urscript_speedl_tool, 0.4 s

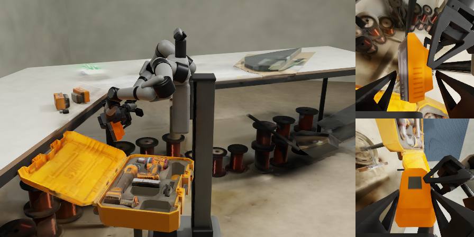R -310 743 1958, -15 35 -92, -17 -93 -33, 70. L -334 731 1911, 3 79 62, 92 -26 28, 90. Base. Camera 1728, 0 34 94, 100 0 0

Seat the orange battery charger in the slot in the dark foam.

speedl(in_tool([0.000, 0.000, 0.000, 0.00, 0.00, 0.00]), a=5) # right
rq_move(171) # right
speedl(in_tool([-0.002, 0.003, 0.003, -0.01, 0.00, 0.00]), a=5) # left
rq_move(8) # left
set_base([0.000, 0.000, 0.000])
